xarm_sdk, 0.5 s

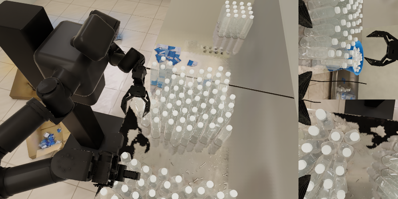R 281 -365 291, 9 19 -98, 99 9 11, 95. L 236 -95 267, 10 -93 -34, -99 -11 0, 86. Camera 431 -526 1148, -14 53 -84, 97 26 0
right.set_servo_cartesian([280.8, -365.4, 291.4, 173.4, -10.6, 96.4])
right.set_gripper_position(850)
left.set_servo_cartesian([236.0, -94.9, 266.9, -179.9, -69.8, -83.7])
left.set_gripper_position(771)

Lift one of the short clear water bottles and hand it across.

right.set_servo_cartesian([242.7, -267.9, 238.0, 179.9, -21.4, 115.4])
left.set_servo_cartesian([235.9, -94.8, 266.8, -179.8, -69.9, -83.8])
left.set_gripper_position(773)
